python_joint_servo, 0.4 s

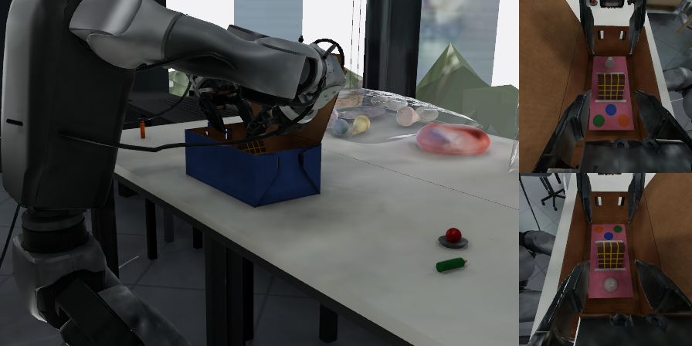R joints -65 -61 58 0 46 16 56, 281 -43 94, -2 79 -61, 100 2 0, 54. L joints -49 56 -37 -6 -34 27 -58, 278 37 93, 2 -80 -60, -100 -2 -1, 53. Camera -313 -909 326, 54 80 -27, 83 -56 0
right.servo_j([-1.131, -1.060, 1.018, -0.002, 0.808, 0.280, 0.969])
right.gripper.move(0.054)
left.servo_j([-0.861, 0.972, -0.645, -0.102, -0.602, 0.470, -1.006])
left.gripper.move(0.053)

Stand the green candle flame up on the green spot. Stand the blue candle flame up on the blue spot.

right.servo_j([-1.164, -1.165, 0.970, -0.022, 0.871, 0.288, 1.066])
left.servo_j([-0.882, 1.080, -0.568, -0.119, -0.676, 0.489, -1.093])
left.gripper.move(0.054)
